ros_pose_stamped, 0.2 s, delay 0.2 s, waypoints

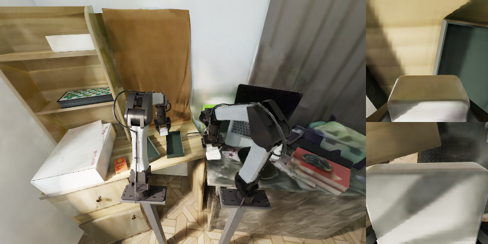R 212 -105 84, -2 -1 -100, 9 -100 1, 72. L 369 194 85, -1 0 -100, 33 -94 0, 49. Camera -323 7 652, 82 7 -57, 6 -100 -3
right_pose: {position: {x: 0.2125, y: -0.1051, z: 0.0839}, orientation: {x: 0.999, y: 0.047, z: -0.008, w: 0.005}}
right_gripper: {position: 0.0717}
left_pose: {position: {x: 0.3695, y: 0.1937, z: 0.0849}, orientation: {x: -0.986, y: -0.168, z: 0.007, w: 0.000}}
left_gripper: {position: 0.0494}

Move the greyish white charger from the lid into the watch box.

right_pose: {position: {x: 0.2351, y: -0.0590, z: 0.1036}, orientation: {x: 0.999, y: 0.045, z: 0.013, w: -0.007}}
right_gripper: {position: 0.0660}
left_pose: {position: {x: 0.3949, y: 0.1475, z: 0.0975}, orientation: {x: -0.994, y: -0.110, z: -0.006, w: -0.005}}
left_gripper: {position: 0.0433}
